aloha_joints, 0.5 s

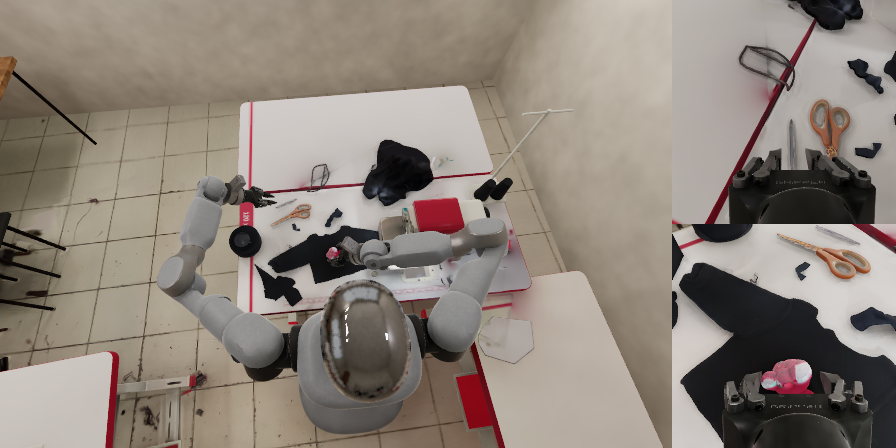R joints 1 52 -79 115 85 -29 32, 372 38 25, 33 47 -82, 82 -57 0, 71. L joints 8 -39 37 -56 -29 12 65, 618 269 81, 23 -60 -76, -93 -36 0, 30. Camera -26 36 1285, 39 -2 -92, -9 -100 -2
[0.145, -0.683, 0.640, -0.977, -0.511, 0.218, 1.132, 0.29, 0.018, 0.915, -1.386, 2.010, 1.487, -0.503, 0.559, 0.70]

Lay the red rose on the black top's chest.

[0.145, -0.683, 0.640, -0.977, -0.511, 0.218, 1.132, 0.30, 0.097, 0.846, -1.409, 2.114, 1.540, -0.513, 0.582, 0.70]
